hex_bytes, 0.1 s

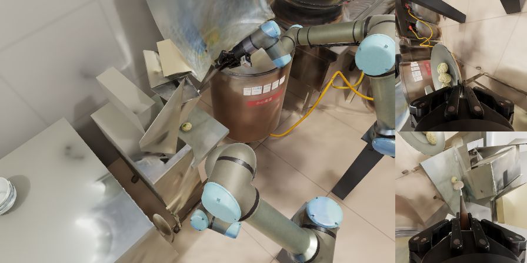R -3 928 1017, -77 63 5, -63 -75 -19, 24. L -32 1286 536, 29 64 71, -40 76 -52, 6. Camera 1899, -10 82 56, 99 12 0

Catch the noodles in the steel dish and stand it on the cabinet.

82C7EA7D6800800800FEA800800800800800800FFA
